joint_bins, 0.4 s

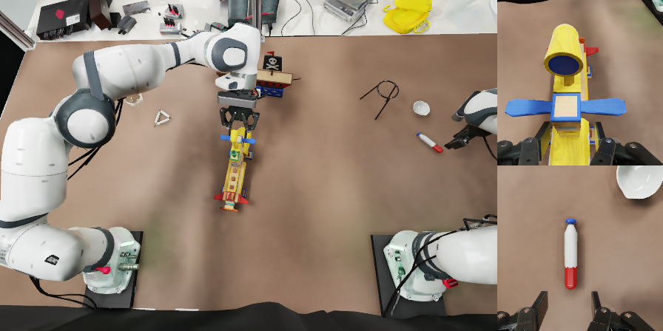R joints 5 5 -30 -149 6 154 -76, 392 -725 85, 0 0 -100, 69 -72 0, 52. L joints -15 61 -44 -65 12 80 136, 395 78 139, -65 13 -75, 18 98 2, 54. Camera 10 0 946, 31 4 -95, 1 -100 -4

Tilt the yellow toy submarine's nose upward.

128 128 128 128 128 128 128 151 130 126 128 120 128 133 126 157
